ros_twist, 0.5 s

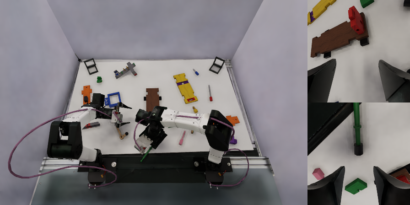R 129 -6 77, -17 14 -98, 61 79 1, 52. L 248 144 99, 6 -95 -31, -88 10 -46, 78. Camera -184 -1 961, 51 1 -86, 0 -100 -1

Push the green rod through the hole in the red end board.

right_twist: {linear: {x: -0.007, y: 0.005, z: -0.057}, angular: {x: 0.00, y: 0.00, z: 0.00}}
right_gripper: {position: 0.046}
left_twist: {linear: {x: 0.000, y: 0.000, z: 0.000}, angular: {x: 0.00, y: 0.00, z: 0.00}}
left_gripper: {position: 0.079}
